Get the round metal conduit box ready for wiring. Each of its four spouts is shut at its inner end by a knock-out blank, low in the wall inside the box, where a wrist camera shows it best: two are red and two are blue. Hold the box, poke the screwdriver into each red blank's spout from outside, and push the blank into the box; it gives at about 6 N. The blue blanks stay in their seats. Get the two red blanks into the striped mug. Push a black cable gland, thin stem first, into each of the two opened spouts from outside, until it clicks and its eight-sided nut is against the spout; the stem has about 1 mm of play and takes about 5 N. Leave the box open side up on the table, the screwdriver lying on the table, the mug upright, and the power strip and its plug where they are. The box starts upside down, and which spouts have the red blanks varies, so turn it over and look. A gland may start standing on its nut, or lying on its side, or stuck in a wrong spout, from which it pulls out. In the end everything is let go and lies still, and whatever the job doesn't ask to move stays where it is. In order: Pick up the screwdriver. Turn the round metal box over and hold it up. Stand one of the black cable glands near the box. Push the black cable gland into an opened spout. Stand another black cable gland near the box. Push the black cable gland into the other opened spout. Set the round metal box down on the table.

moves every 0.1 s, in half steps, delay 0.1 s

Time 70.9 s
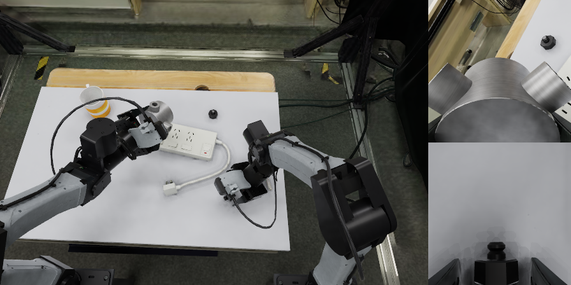C564 R513704307449581470451501587051 L462670350548537580548566441072

R500498500500500500463
R500498500500500498463
R500498500500500500481
R500498500500500500488
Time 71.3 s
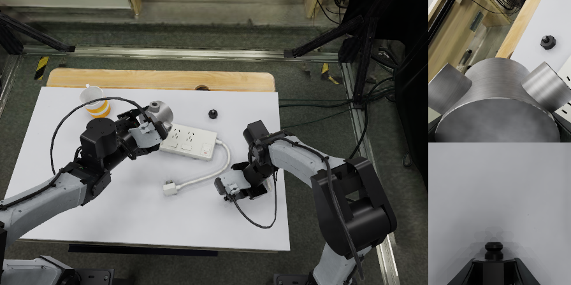C564 R513704307449581470451502587027 L462670350548537580548566441072

R500498500502500500488
R500498500500500500488
R500492500
R500484500
R498468498498506500490
R494450497494510499490
R486428500490520500490
R479414502486528502490
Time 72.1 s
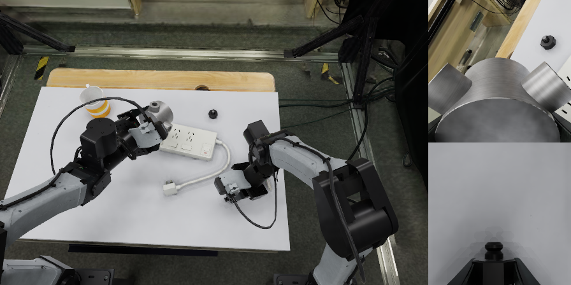C564 R513701306449581469454505589027 L462670350548537580548566441072

R470412509479538502490
R463418514473544501490
R454428529469548501490
R448434542467552502490
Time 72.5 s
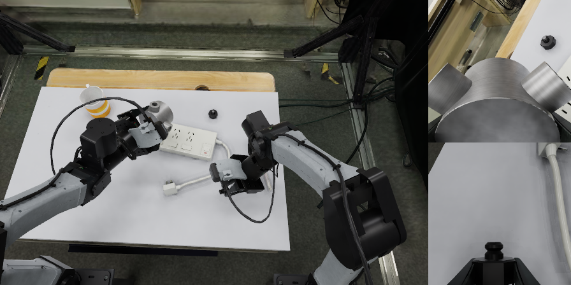C564 R509691308444578472470512594027 L462670350548537580548566441072

R442442553467552502490
R441454559465554502490
R441462559463552502490
R441462559463554502490
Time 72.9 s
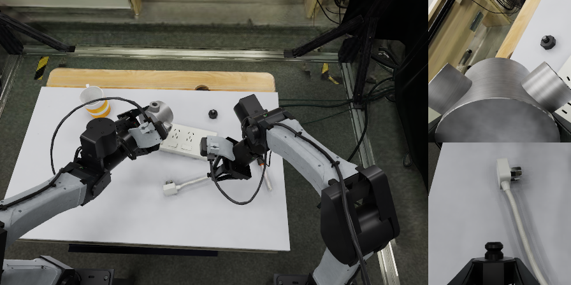C564 R501683316437574476493525596027 L462670350548537580548566441072

R442456563467552502490
R442452563467552502490
R442450565469552505490
R445454561471550505490
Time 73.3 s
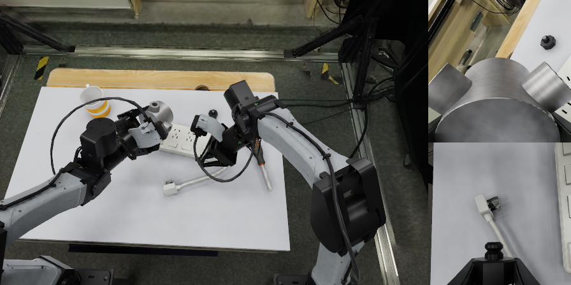C564 R493677324433571480518541589027 L462670350548537580548566441072

R459466548477538504490
R462474544483530503490
R464478542487526504490
R462480542491522505490
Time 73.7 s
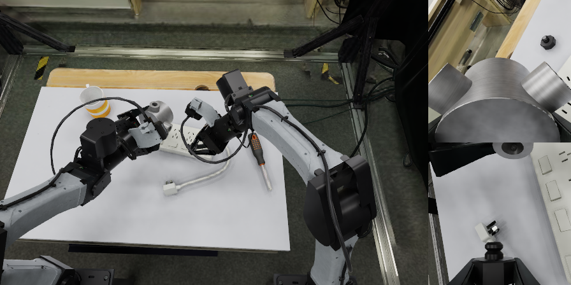C564 R487673330429569484534552578027 L462670350548537580548566441072

R467482537495518505490
R471482536499514504490
R474484534501510504490
R476486534503508505490
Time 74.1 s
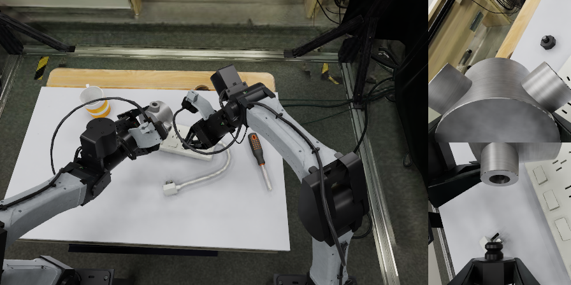C564 R484671333428568486541557571027 L462670350548537580548566441072

R476488532504506503490
R479490529506506503490
R479490527506504503490
R482492523506502503490
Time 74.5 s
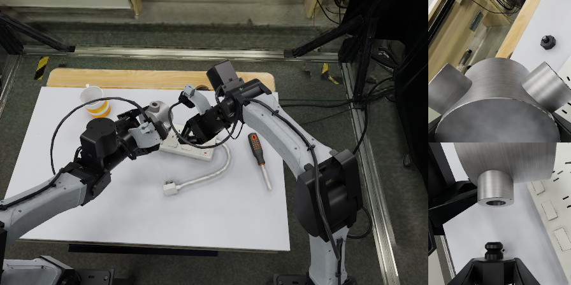C564 R481670335427568487543559569027 L462670350548537580548566441072

R483494526508502503490
R488496520508502501490
R491496517508500501490
R491494517508500501490
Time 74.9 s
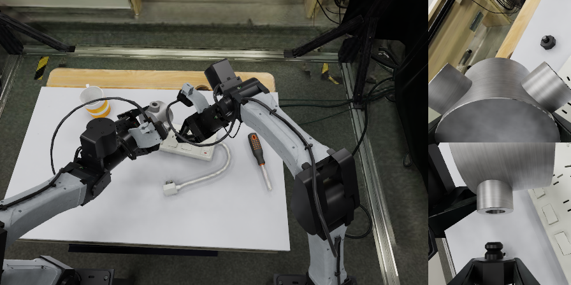C564 R480670336427567487543560568027 L462670350548537580548566441072

R491494519510500502490
R493494517510500502490
R493496515508500501490
R496498513508500501490
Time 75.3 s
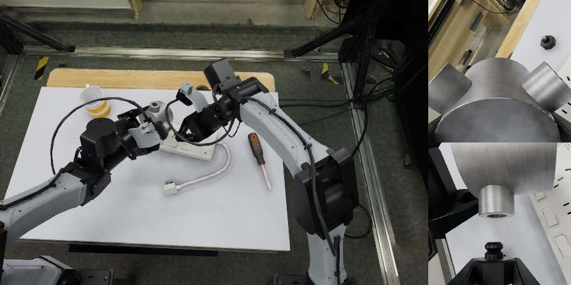C564 R480670337427567488543559568027 L462670350548537580548566441072

R496498511506500501490
R499500506
hold
hold
